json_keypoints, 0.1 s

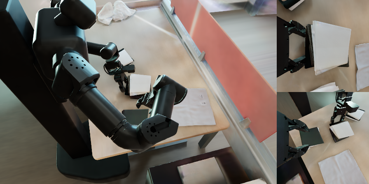R 293 -136 198, -14 27 -95, 79 -55 -27, 60. L 244 183 15, 29 -9 -95, -31 -95 0, 81. Camera 116 -663 1122, 15 57 -81, 97 -25 0
{"right": {"points": [309.9, -167.9, 312.5, 261.3, -113.6, 209.0, 324.9, -157.7, 187.2]}, "left": {"points": [209.1, 194.0, 129.4, 228.0, 134.5, 15.1, 259.2, 230.9, 14.9]}}

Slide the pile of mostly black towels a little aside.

{"right": {"points": [309.5, -168.2, 312.6, 261.0, -113.9, 209.1, 324.4, -157.8, 187.4]}, "left": {"points": [233.8, 184.4, 130.2, 253.0, 124.5, 16.2, 284.1, 220.5, 15.7]}}
